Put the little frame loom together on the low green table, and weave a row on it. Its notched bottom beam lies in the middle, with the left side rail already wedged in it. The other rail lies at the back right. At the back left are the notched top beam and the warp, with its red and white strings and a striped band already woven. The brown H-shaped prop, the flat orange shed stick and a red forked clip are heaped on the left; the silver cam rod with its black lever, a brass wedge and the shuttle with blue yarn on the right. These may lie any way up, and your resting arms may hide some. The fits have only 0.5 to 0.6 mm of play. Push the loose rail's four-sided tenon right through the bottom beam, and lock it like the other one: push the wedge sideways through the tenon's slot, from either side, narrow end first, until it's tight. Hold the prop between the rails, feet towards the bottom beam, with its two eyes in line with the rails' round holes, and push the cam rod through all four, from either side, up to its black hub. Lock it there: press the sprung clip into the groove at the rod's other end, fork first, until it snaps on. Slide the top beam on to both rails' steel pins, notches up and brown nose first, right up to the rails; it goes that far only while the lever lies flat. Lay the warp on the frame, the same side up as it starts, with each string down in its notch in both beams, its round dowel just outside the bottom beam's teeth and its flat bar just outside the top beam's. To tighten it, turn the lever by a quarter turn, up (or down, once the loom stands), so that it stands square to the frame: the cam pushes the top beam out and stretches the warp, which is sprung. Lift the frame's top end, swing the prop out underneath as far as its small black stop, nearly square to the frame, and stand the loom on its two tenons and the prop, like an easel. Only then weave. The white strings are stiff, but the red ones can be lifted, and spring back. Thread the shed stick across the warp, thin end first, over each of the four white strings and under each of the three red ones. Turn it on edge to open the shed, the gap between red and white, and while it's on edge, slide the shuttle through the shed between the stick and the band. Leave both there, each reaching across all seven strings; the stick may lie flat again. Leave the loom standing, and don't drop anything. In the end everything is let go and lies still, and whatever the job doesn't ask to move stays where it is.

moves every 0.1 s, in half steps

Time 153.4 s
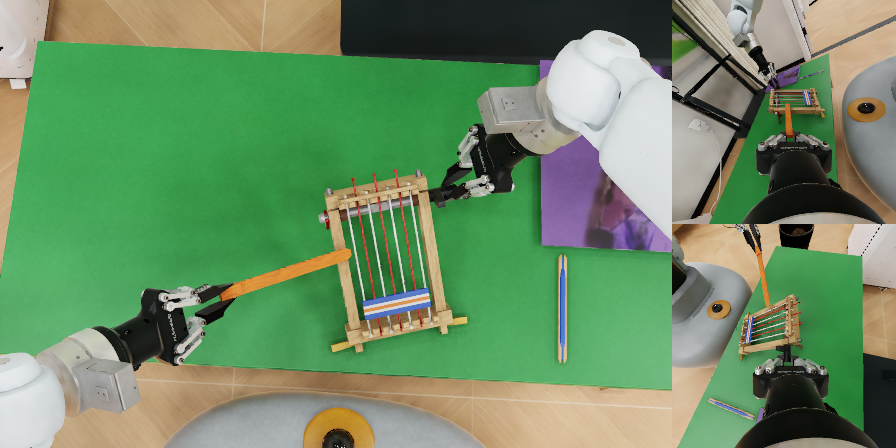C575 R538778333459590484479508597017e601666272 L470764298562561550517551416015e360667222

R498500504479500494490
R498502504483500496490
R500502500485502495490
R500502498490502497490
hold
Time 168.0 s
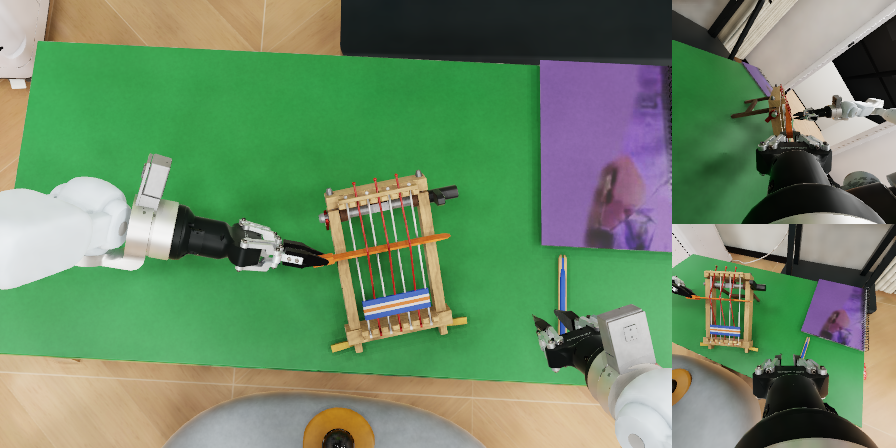C575 R571787294481586547595503531027e636669207 L499776311596524487512420441015e401679284

R544558405500564496500
R537548430498548496500
R526538445496532498500
R514518476500514498500e500512498
R503508488
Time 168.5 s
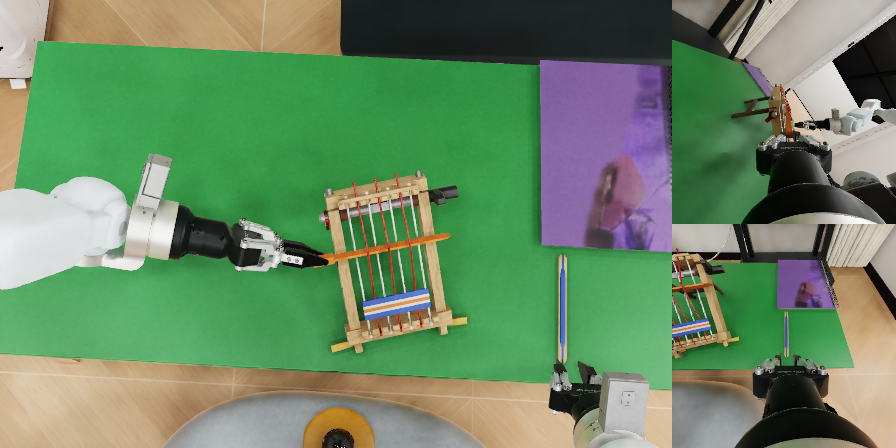C575 R580796280503586551600500494027e636673208 L499776311596524487512420441015e401679284

hold
hold
hold
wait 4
R501516508
R502532516498500502500
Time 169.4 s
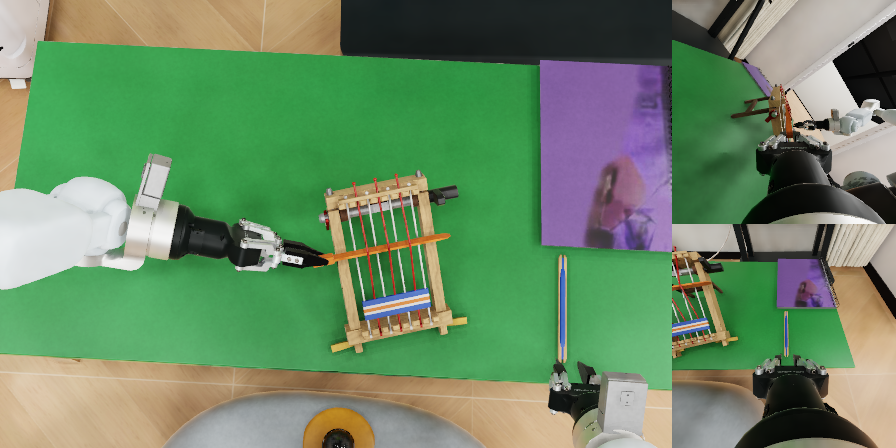C575 R580798280503586550600500493027e636674208 L499776311596524487512420441015e401679284

R500536520
R502528520
R499518512
R499510506
R498506502
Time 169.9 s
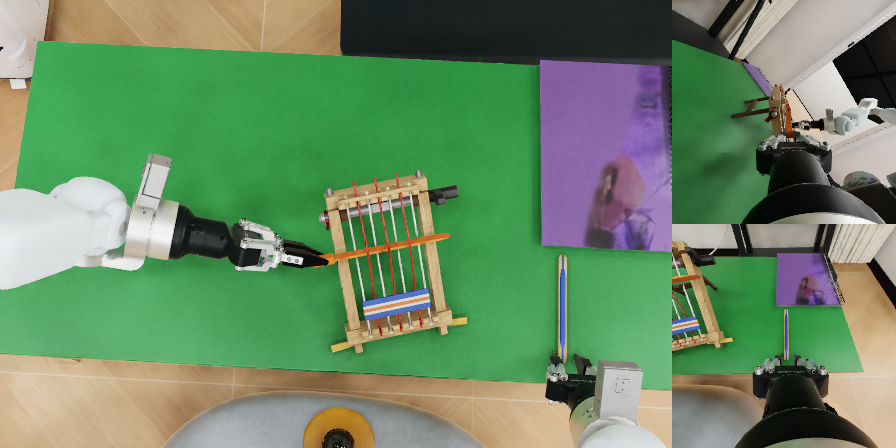C575 R581803283503586550600500493027e635676213 L499776311596524487512420441015e401679284

R498504500
hold
hold
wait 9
R498502500500500500473
R498502500500500500473
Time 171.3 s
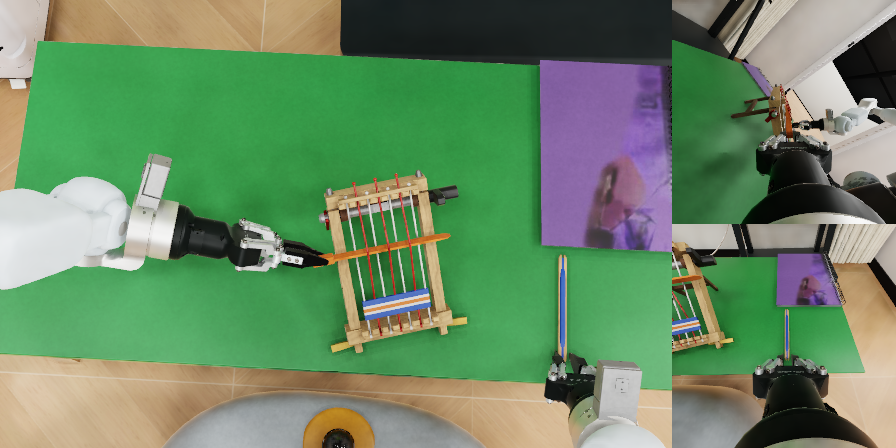C575 R580803284503586550600501493014e635677213 L499776311596524487512420441015e401679284

R500502500498500500482
R500502500500500500489
R500502500500500500489
R500502498500500500489
hold
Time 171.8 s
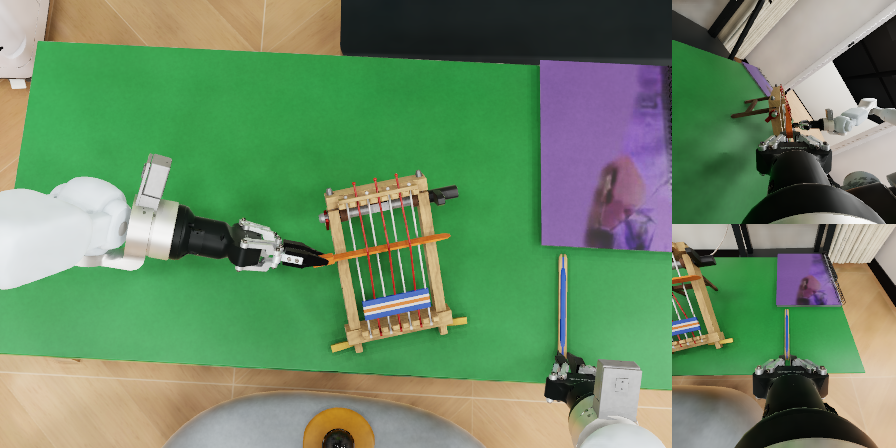C575 R580803284503586550600501493011e635677213 L499776311596524487512420441015e401679284

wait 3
R500482498
R500464498
R501422506502498498490
R502390516502494498490
R499366528506482497490
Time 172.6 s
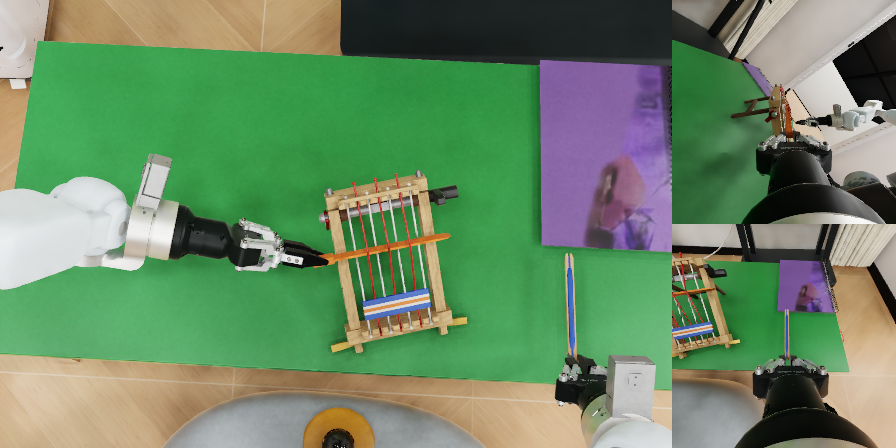C575 R581792282503588547600499496011e636671205 L499776311596524487512420441015e401679284

R500358536508474495490
R500370554511454487490
R496384573514436482490
R502412574516430480490
R506430576516428480490
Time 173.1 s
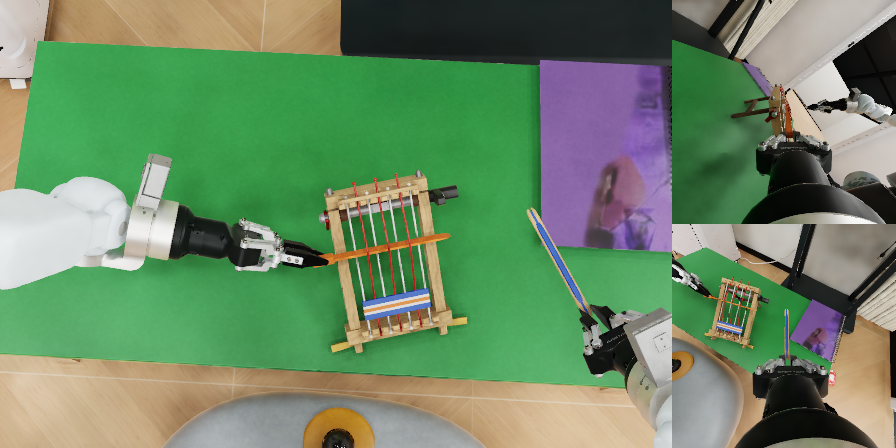C575 R578764294486585551586485549011e636665188 L499776311596524487512420441015e401679284

R507448572516428480490
R506452576520428482490
R501464572521426486490
R503472572521426488490
R503484572523428492490
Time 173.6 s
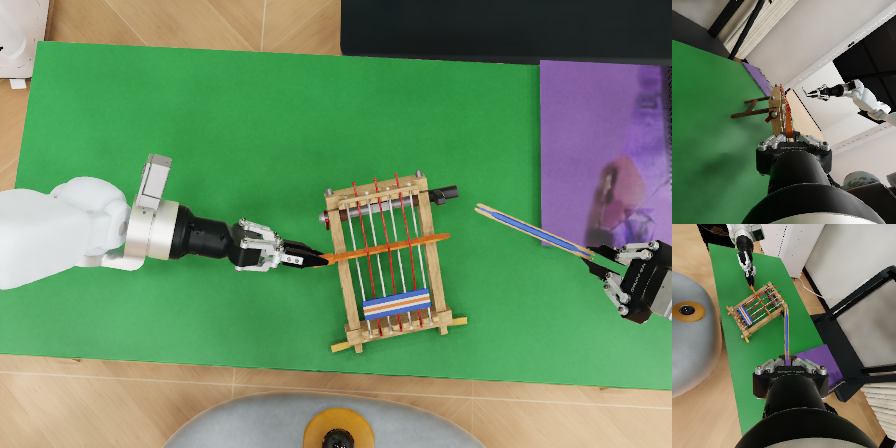C575 R576756310462580547533464587011e636667195 L499776311596524487512420441015e401679284

R501490572525426493490
R503520564523434494490
R502542558520442496490e493544587
R500586534512460499490e490556575
R498612520506476501490
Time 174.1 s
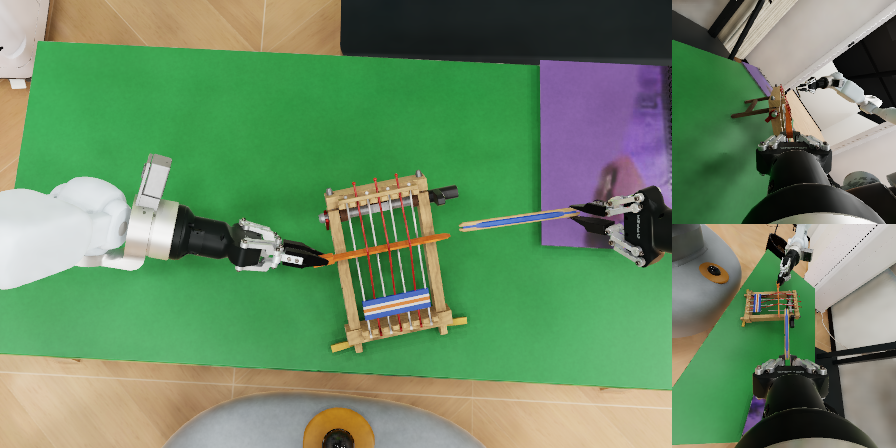C575 R575766323443574536486448584011e635674214 L499776311596524487512420441015e401679284

R486602499500488500490
R472572499500494500490
R461536496
R457518494
R472502497
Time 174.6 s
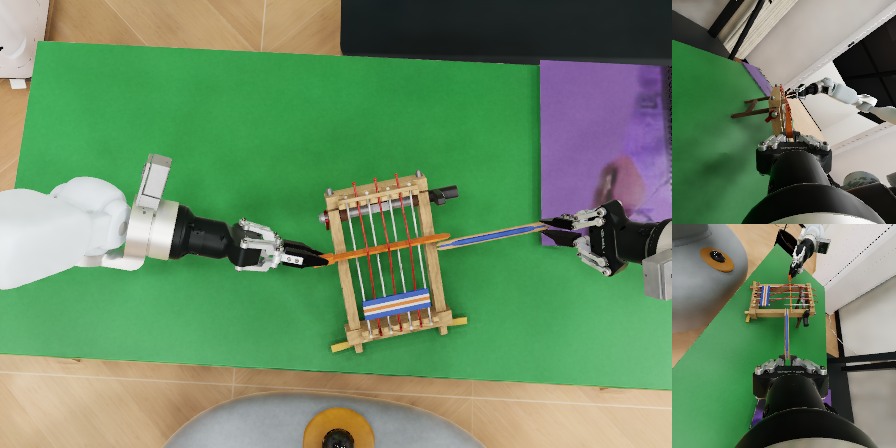C575 R569779323442574534483448584011e633679221 L499776311596524487512420441015e401679284

R486498497
R498496500
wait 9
R488500499
R478500498
R465502494
